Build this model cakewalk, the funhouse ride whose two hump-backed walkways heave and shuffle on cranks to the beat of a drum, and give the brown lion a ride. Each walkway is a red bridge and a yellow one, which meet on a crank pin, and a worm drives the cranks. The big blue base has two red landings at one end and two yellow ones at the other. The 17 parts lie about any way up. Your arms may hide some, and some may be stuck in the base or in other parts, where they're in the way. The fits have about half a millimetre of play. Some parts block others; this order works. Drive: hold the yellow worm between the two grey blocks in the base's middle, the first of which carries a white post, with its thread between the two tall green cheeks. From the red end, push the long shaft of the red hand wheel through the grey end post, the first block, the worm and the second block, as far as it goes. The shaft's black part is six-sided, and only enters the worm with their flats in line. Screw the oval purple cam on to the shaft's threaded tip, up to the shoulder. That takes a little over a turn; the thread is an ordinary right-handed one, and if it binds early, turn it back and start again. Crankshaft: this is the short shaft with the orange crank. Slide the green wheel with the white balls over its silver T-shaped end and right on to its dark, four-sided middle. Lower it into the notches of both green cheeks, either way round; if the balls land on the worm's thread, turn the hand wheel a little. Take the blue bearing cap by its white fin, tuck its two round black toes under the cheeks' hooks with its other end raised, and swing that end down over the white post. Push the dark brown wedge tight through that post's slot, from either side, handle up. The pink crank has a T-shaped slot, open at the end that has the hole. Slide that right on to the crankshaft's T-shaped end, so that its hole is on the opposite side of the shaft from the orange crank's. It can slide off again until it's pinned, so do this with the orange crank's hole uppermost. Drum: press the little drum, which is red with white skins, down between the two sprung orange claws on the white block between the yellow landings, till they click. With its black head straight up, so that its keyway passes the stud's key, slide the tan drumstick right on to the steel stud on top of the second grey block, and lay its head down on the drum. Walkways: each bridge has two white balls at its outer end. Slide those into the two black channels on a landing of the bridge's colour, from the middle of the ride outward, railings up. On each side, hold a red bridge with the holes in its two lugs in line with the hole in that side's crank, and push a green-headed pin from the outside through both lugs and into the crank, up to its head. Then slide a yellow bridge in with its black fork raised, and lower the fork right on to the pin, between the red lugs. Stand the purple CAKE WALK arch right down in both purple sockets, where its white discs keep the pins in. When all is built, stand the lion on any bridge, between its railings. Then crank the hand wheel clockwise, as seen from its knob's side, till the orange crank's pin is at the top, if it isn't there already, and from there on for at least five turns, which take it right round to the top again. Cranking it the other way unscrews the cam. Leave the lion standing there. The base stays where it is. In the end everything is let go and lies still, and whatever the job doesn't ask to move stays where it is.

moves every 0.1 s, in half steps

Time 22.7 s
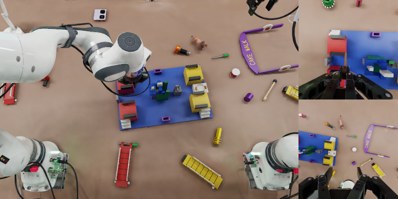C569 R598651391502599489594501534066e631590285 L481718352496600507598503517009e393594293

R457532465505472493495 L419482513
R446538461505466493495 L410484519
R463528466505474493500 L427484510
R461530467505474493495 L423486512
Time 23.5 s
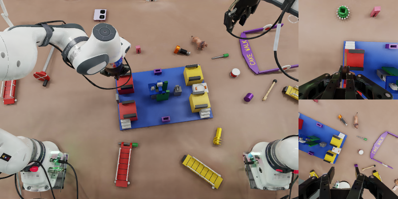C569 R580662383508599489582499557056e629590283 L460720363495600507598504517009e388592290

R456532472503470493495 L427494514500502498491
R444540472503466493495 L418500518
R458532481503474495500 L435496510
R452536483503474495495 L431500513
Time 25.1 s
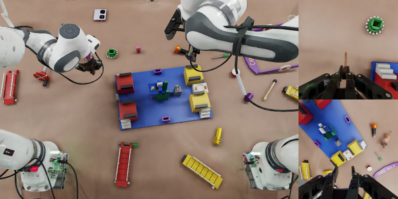C569 R545684365519598494542498591036e620592291 L426739379496600508598503518009e384594300

R435534492501470496500 L462558513
R422538488499466496500 L460568516
R438528493499474496500 L469552510
R432530495499472496500 L481530506
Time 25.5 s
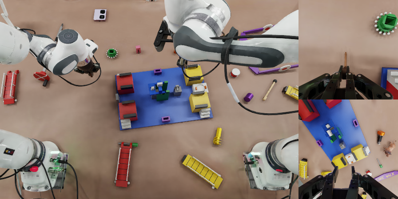C569 R537689362521598496529498596036e616594294 L421749381496600507599503516009e385597308

R428532495499470496500 L493506503
R419538489499466496500 L497488505
R434530494500474498500 L497482507
R429532493500474498500 L497482507
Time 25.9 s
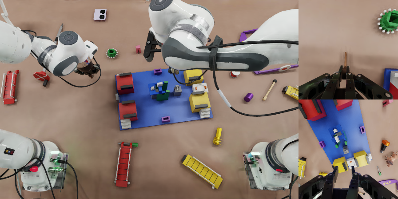C569 R528694358523597498516499599036e611597299 L421751381496600507599503516009e385598310

R428534493500470498500 L497482505
R421534490500468498500 L497482505
R431528493500474498500 L497482505
R436526494500476498500 L497484505
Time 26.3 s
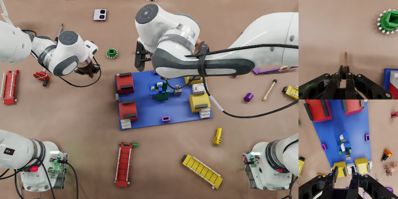C569 R519700355525597500504499600036e606600303 L421751381496600507599503516009e385598310

R445522498500478498500 L496484503
R449518499500480498500 L496484503
R455516500500482498500 L496484501
R462512501500484498500 L496484501
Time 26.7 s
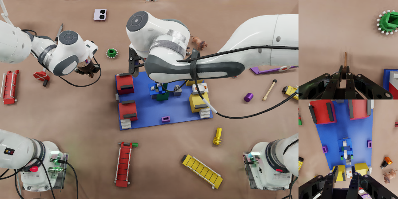C569 R513703353525597501495500600036e603603306 L421751381496600507599503515009e385598310

R468510502502486498500 L494484501
R472506503502488498500 L494484501
R472506503502488498500 L494484501
R474504501502488498500 L494484501
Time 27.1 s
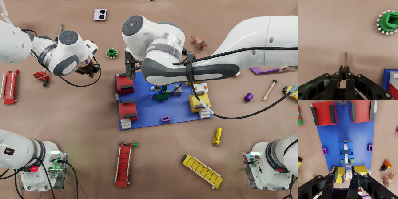C569 R510705352525597502491500600036e600605307 L421751381496600507599503515009e385598310

R474506501502488498500 L494484501
R478502504502492498500 L494486499
R485500505502494498500 L494488499
R487498508 L493492495
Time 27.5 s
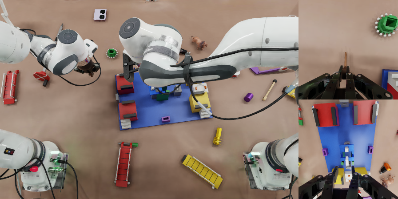C569 R508706352525597503489500599036e599606307 L421749382497600509599502516009e385598310

R491496508 L495496493
R491496508 L494498491
R493496507 L494498491
R493496507 L494498491
R493496507 L494498491
R493496507 L494498491
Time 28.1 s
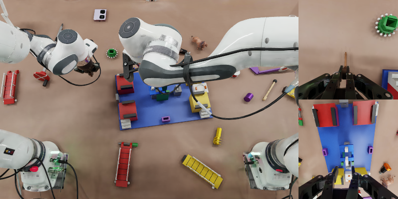C569 R508706352525597503489500599036e599606308 L421749382496600508599503516009e385598309

R493496507 L495498493
R493496503 L497498493
R494498501 L497500494
L499500492
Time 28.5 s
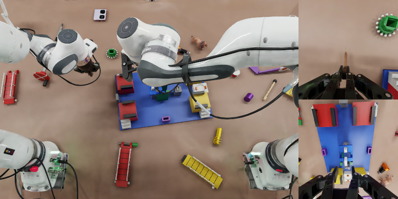C569 R507705353526597504487500599036e598607308 L421749382496600508599503516009e385597309

L499500492
L499500492
L499500494
L499500494
L499500494
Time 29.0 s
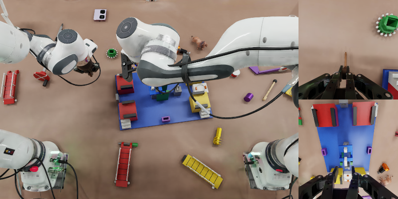C569 R507705353526597504487500599036e598607308 L420749382496600508599503516009e385597309

L499500494
L499500494
L499500496
L499500496
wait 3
R506522499498498500500 L500510500506500501491
R512542500 L500518502510500500491
R516556499498496500500 L503528506514500497491
R518564501 L507534505513502495491
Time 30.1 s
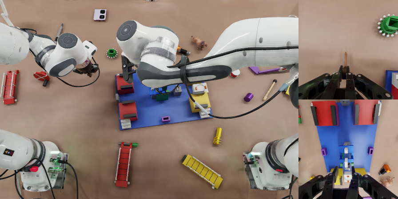C569 R508710352527596503486501599036e597608309 L419750382494599513599504516009e385597309

R517548503 L509532504509502494491
R517540503 L511534504505502495491
R515532505 L513534506
R515524505 L514528508
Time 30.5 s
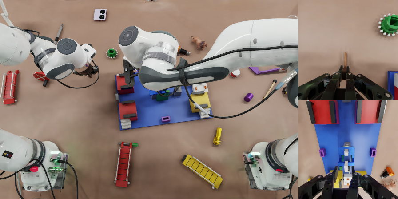C569 R509715352527596502485502599036e597609311 L419752381495598517599502515009e386598310

R515526505 L514528508
R515526505 L512526508
R515526503 L512526510
R515528503 L512526510
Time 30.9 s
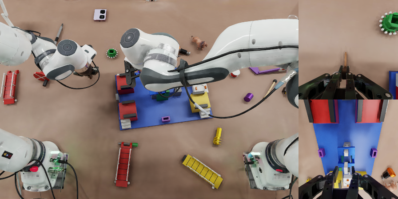C569 R510718352527596502484502599036e597609311 L419753381495598517599502515009e386599311

R515528503 L512526512
R515528505503502506500 L512526512
R513522506503502506500 L512524512
R513516504 L513522514
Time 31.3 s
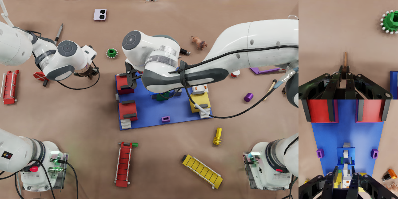C569 R510720352527596503484502599036e597609311 L419755381496599517599502515009e387599312

R511512504 L513520514
R511510502 L513520514
R511508504 L513518514
R511508504 L513518514
R511508504 L515518514
R511508504 L515518514
R511508502 L513518514
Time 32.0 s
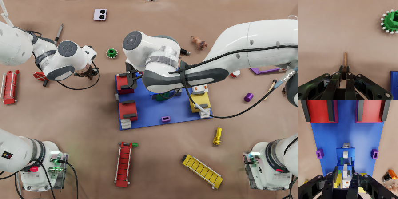C569 R510721353526597503484502599036e597609312 L419755380496599517599502515009e387599312

R513506502 L513518514
R512500500 L513518514
R510496500 L513518514
R508492500 L513518514
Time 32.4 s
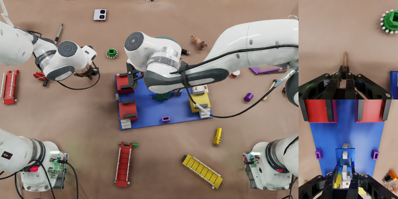C569 R510723353525597502484502599036e597609312 L419755381496599517599501515009e387600312

R508492500 L511518514
R508492499 L508514513
R508492499 L506510509
R508492499 L503504506
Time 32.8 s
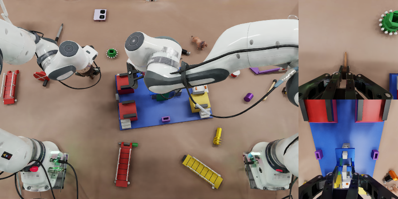C569 R511723353525597503484501599036e598609312 L420756382497599517599501515009e388601314

R508492499 L502504502
R508492499 L500504500
R506492499 L500504500
R506494499 L500504500
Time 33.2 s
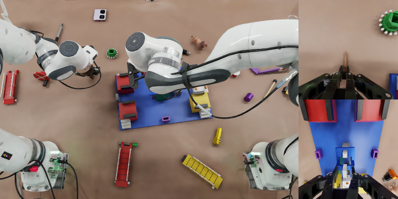C569 R511722353525597503485500599036e598608311 L420756382497598517599501515009e388601314

R504496499 L500504500
L500504500
L500504500
L500504500
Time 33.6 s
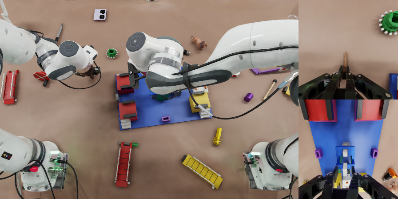C569 R512721353525597504485500599036e599608310 L420756382497598517599501515009e388601314

L500504500
L500504500
R498502498500500500464 L500504500500500500523
R498502498500500500464 L500504500500500500523
R498502498500500500464 L500504500500500500523
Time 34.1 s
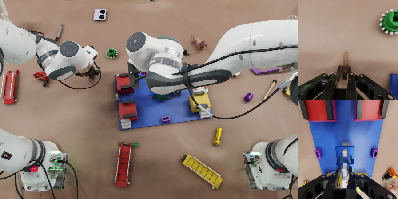C569 R512721353525597504485500599016e599608310 L420757382497599517599501515023e388601315

R498500498500500500478 L502500502500500500514
R498500500500500500490 L503494504
R498500500500500500490 L503492504
R498500500500500500490 L500492502
L500492502
L500492502
L500492502
L500492502
L500492502
L500492502
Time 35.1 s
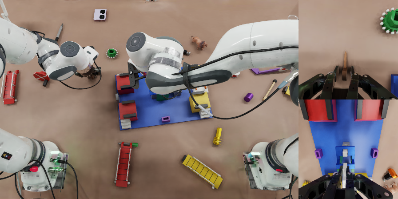C569 R512721353525597504485500599010e599608310 L420758382497599517599501515032e389602316

L500492500
L500492500
L500494498
L500494498
L500494498
L500494498
L500494498
L500494498
L500494498
L500494498
L498494498
L497494496
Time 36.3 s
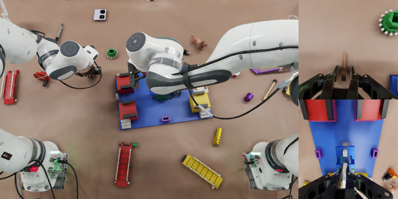C569 R512721353525597504485500599010e599608310 L421757383497598517599501515032e389602315

L497496496
L497498494
L497500494
L497500493
R502498502498500511490 L497500493
R506496501498500521490 L497500493
R511494502496500531490 L497500493
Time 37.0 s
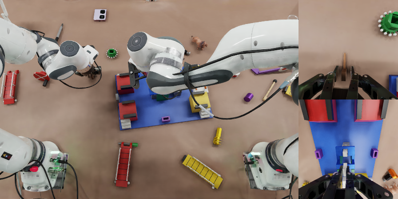C569 R512721353522597503485500599010e600607310 L421757383497598517599500515032e389601315

R515490503495500538490 L497500493
R519488503494500542490 L497500493
R521488504496498542490 L497500493
R523488504496498542490 L497500494
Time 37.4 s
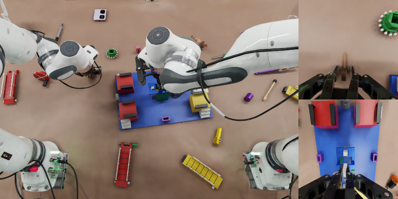C569 R513721353504600500485501599010e607601306 L420757383497598517599501515032e389601315

R525488505497500539490 L497500494
R527488505497500539490 L497498496
R529490505497500539490
R529490505499500539490
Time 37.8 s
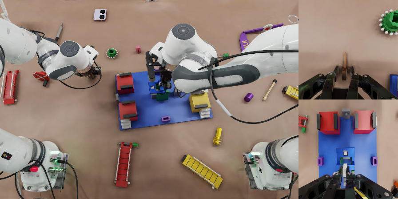C569 R514720353484599496485501599010e614597301 L420757383497598517599501515032e389601315

R531492504499500537490
R521492502501500528490
R514494499501500518490
R509494494502500510490
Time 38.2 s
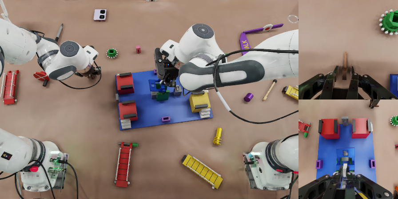C569 R515719355471595496485500599010e616595298 L420757382496598517599501515032e389601315

R502494487
R497494486
R500494488
R502496489
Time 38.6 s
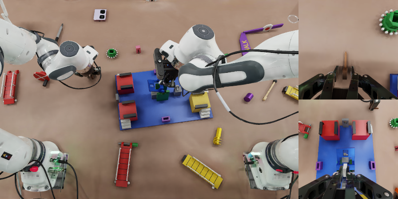C569 R514719354469595496485499599010e616595298 L420757382496598517599501515032e388601315

R504496491
R504496491
R506496491
R506496491
R506496491
R506496491
R506496491
R507496493
R509498494
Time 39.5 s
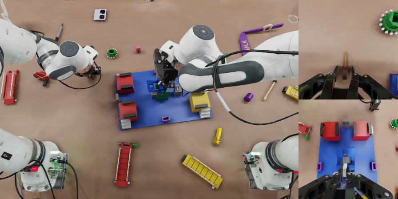C569 R513719353469595496485500599010e616595298 L420757382496598517599501515032e388601315

R510498498
R508498499
R508498499
R506498499
R506498499
R506498499
R506498499
R506498499
R506498499
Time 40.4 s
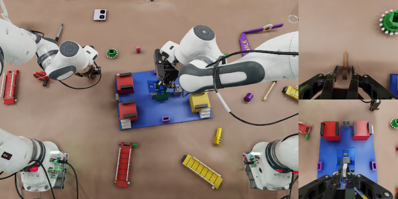C569 R514719353469595496485499599010e617595297 L420757382497598517599501515032e388601315

R506498499
R504498499
hold
hold
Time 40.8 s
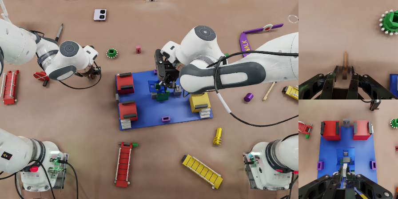C569 R515718353469595496485499599010e617594296 L420757382497599517599501515032e388601314

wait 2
R494494499499500504490 L501478496
R487490498500500508490 L503456493
R487470498 L496438491500498498500
R492452500500500500490 L486426488500494498500
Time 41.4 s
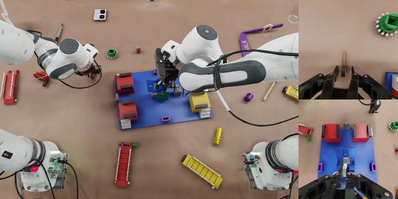C569 R513717353466594496485499599010e617594295 L421753382497599516599500516032e387599311

R495432485502500489490 L477422484499492496500
R498414466501500482490 L472424483497492496500
R499428441502502477490 L459442485495486495500
R504450424503502475490 L447462490493480493500
